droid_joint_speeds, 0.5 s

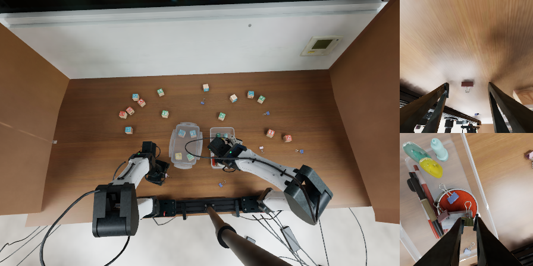R joints 44 86 46 -45 15 68, 207 -110 67, 23 -12 -96, -40 -91 2, 18. L joints -1 81 27 -42 15 -68, 152 204 16, -10 -26 -96, 93 -36 0, 63. Camera 15 41 918, 36 -2 -93, -5 -100 0

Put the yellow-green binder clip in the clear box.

[0.00, 0.00, 0.00, 0.00, 0.00, 0.00, 0.96, 0.00, 0.00, 0.00, 0.00, 0.00, 0.00, 0.34]
